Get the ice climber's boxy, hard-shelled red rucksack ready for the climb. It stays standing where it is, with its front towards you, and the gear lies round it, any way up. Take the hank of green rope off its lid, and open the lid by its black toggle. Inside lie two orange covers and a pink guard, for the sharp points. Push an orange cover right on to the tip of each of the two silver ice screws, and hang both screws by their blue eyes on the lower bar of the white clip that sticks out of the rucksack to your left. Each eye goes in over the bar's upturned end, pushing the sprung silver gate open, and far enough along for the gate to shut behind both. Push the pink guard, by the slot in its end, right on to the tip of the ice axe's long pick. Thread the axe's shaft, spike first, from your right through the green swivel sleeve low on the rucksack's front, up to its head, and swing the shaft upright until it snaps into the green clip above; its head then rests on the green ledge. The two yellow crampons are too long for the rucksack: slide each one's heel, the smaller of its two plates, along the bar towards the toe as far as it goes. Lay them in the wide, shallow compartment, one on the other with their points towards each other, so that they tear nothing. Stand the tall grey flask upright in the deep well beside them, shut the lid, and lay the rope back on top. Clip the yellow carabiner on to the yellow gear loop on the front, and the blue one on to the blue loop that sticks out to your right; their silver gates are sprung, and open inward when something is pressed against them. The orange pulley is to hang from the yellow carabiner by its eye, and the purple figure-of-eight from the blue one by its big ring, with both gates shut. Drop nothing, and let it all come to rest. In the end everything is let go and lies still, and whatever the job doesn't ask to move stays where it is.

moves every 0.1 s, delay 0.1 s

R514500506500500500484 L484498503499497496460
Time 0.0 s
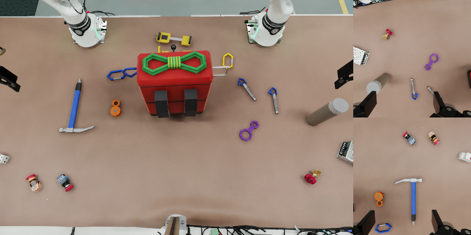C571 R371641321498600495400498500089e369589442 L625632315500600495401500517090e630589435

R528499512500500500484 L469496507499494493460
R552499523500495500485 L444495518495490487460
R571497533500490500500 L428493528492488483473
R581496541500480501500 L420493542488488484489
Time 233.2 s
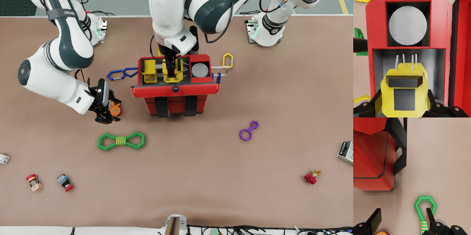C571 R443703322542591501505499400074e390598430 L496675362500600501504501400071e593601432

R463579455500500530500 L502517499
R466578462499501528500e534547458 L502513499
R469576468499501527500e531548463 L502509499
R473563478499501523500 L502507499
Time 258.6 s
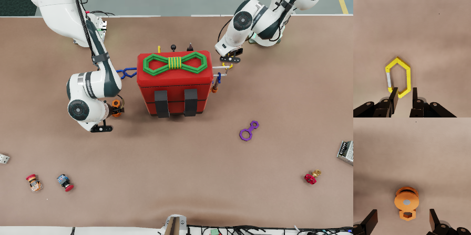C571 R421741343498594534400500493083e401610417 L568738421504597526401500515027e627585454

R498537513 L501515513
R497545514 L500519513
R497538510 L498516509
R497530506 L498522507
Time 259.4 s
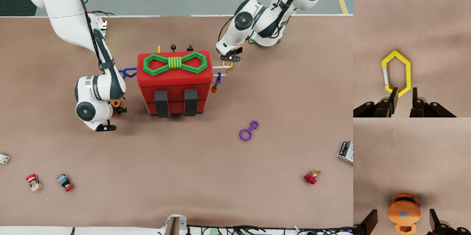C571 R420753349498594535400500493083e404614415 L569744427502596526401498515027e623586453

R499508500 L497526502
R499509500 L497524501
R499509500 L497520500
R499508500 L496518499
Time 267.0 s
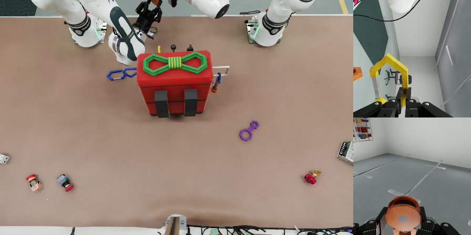C571 R477693476547466582414503551054e408605430 L483656478429499570502400500009e623585457

R502501504502498503490 L488514504
R501502505502498504490 L490513503
R501502505502498503490 L494510501
R501502505 L497504500
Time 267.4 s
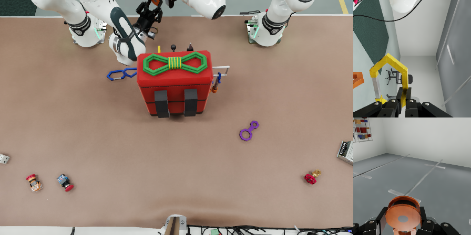C571 R477692476546466582413501550054e408605430 L479659480429500571501400501009e619586457

R501502504
R501502502 L503496500
R501502500 L504496500
R501502499 L504497500
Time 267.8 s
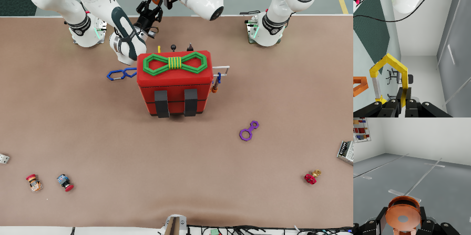C571 R477692477546465582413500549054e409606430 L479660479429500571501400501009e617586456

R501502499 L504497500
L504497500
L504497500
L504497500
L504498500
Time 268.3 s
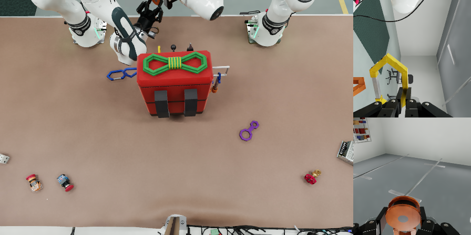C571 R478693477546466582413500549054e409606430 L479659479429500571501400501009e618586457

L504500500
L504501500
L503502499
L501501499
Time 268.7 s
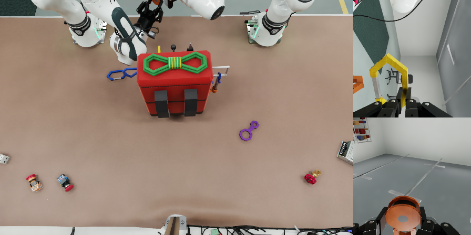C571 R478693477546466582413500549054e409606430 L480659480429500571501400501009e619586457

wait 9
L500505500
L501509499
L501513499500499499491
L502517499
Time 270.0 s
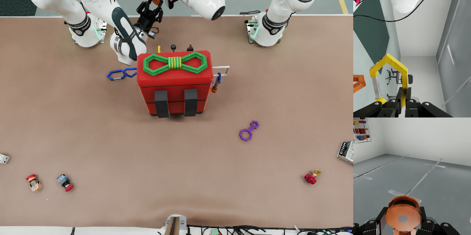C571 R478693477546466582413500549054e409606430 L480660479429500570501400500009e619586457

L501520501
L500521502
L499520502
L497517502
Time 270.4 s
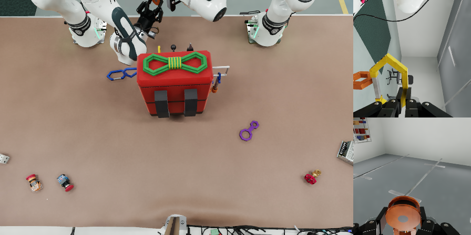C571 R478693477546466582413500549054e409606430 L481663479428501570498400500009e618586457

L497516503
L497516503
L497517504
L498518504
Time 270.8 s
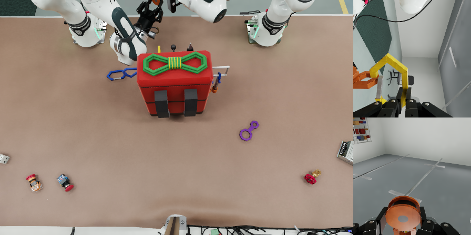C571 R478693477546466582413500549054e409606430 L481666479428501569498400500009e617586456

L497516504
L497513504
L497511503
L497509503
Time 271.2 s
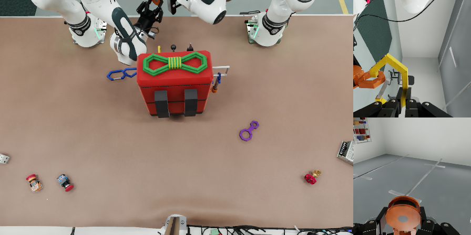C571 R478693477546466582413500549054e409606430 L482667480428501570498400500009e616586456

L497509503
L497509502
L497508502
L497506501
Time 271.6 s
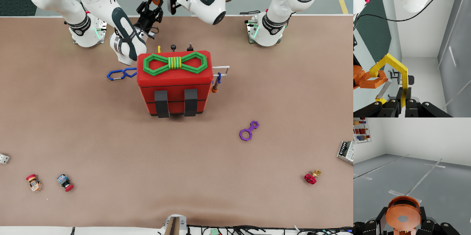C571 R478693477546466582413500549054e409606430 L482669480428500570500400500009e615587456

L498503500
L498499499
L498497499
L498496499
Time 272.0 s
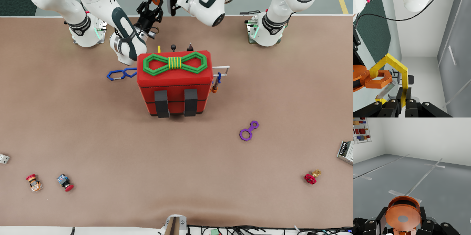C571 R478693477546466582413500549054e409606430 L481670481429500570500400500009e613587456

L498497499
L499499499
hold
hold
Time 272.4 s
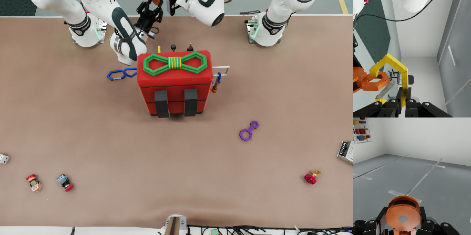C571 R478693477546466582413500549054e409606430 L481669480429500570501400500009e613587456

hold
L503501504
L505501508
L507502511
L509502514
L509503511
L508502507
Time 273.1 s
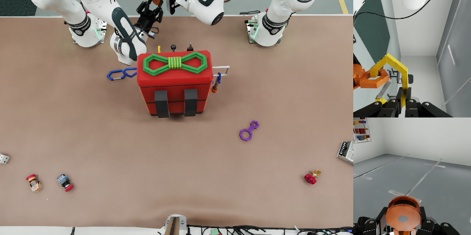C571 R478693477546465582413500549054e409606430 L481670483429499571500400499009e613587456

L507501503
L507500502
L507500502
L507500502
L505499499
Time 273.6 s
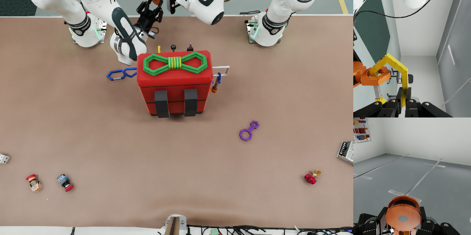C571 R478693477546465582413500549054e409606430 L481670483429499570500400499009e613587456

L503497495
L498495489
L494495484
L490495478
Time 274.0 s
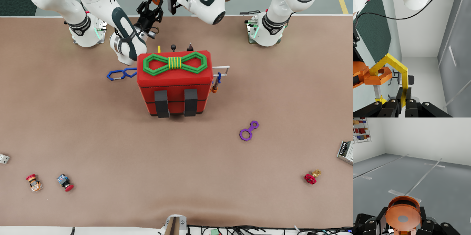C571 R478693477546465582413500549054e409606430 L482670482428500569500400500009e614587456

L487495475
L487497478498502501491
L488500482495503502491
L491502491488504505491
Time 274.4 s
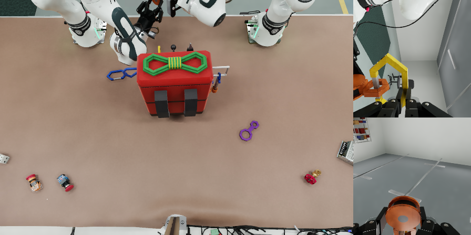C571 R478693477546465582413500549054e409606430 L479668476426500567502400501009e614587456

L494502497481504509491
L497502501476504511491
L500501505473504512491
L502499508472504513491
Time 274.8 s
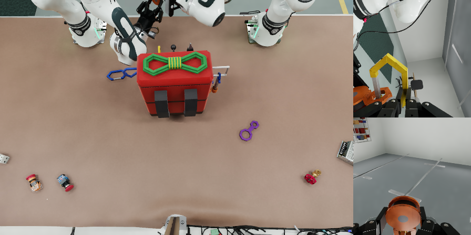C571 R478693477546465582413500549054e409606430 L478669474425504566511402518009e614587456

L503496509471503513491
L505496508471503513491
L506496508472503513491
L507497508472503513491
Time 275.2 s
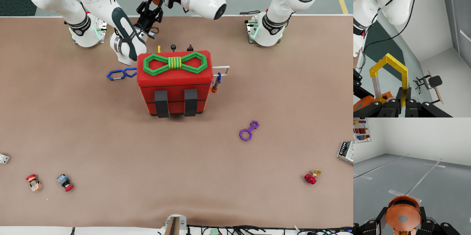C571 R478693477546465582413500549054e409606430 L477669476424513564525416547009e618586457

L508498508472503513491
L507498506481503510491
L505496505489502506491
L503496503495502503491
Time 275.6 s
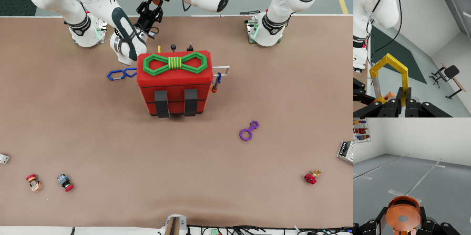C571 R478693477546466582413500549054e409606430 L479670477423519561534430563009e621585459

L502496502
L501496502
L501496502
L501497502
